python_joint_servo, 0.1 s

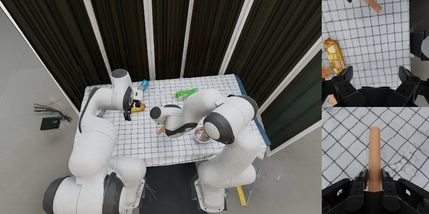R joints 3 12 36 -143 -58 143 84, 392 5 78, 32 -27 -91, -66 -75 -1, 24. L joints -1 -41 -1 -153 0 111 45, 326 243 301, -2 1 -100, -100 2 2, 85. Camera -178 40 1165, 54 3 -84, 4 -100 -1
right.servo_j([0.053, 0.210, 0.620, -2.487, -1.011, 2.494, 1.466])
right.gripper.move(0.024)
left.servo_j([-0.015, -0.709, -0.011, -2.675, 0.001, 1.946, 0.785])
left.gripper.move(0.085)

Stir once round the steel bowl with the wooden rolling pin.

right.servo_j([-0.064, 0.037, 0.688, -2.557, -0.559, 2.569, 1.072])
right.gripper.move(0.000)
